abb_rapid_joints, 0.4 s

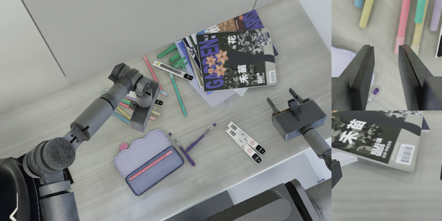R joints 60 -74 -77 -120 27 25 -7, 365 -417 77, 93 0 -38, 0 -100 1, 80. L joints -8 100 37 -56 61 -64 77, 491 38 79, 3 0 -100, 73 -69 2, 17. Camera 55 158 1535, 28 -12 -95, -40 -91 0
T_ROB_R: MoveAbsJ [59.8,-74.0,-76.6,-119.9,26.8,24.7,-7.3], vmax, fine, tool0;
T_ROB_R: g_MoveTo 80.0;
T_ROB_L: MoveAbsJ [-8.4,99.7,36.5,-56.2,61.1,-64.2,76.7], vmax, fine, tool0;
T_ROB_L: g_MoveTo 17.4;

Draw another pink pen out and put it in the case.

T_ROB_L: MoveAbsJ [-6.7,102.5,37.1,-50.4,61.4,-65.4,84.4], vmax, fine, tool0;
T_ROB_L: g_MoveTo 18.2;
